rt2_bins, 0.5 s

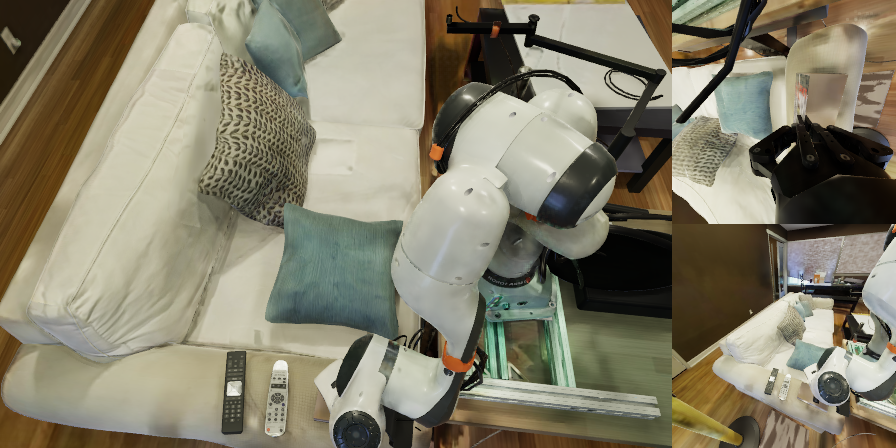R 287 274 448, -1 -44 -90, 2 90 -44, 3. Camera 303 558 1486, 6 -56 -83, -99 -11 0

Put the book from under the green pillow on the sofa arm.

0 127 127 128 128 128 128 91
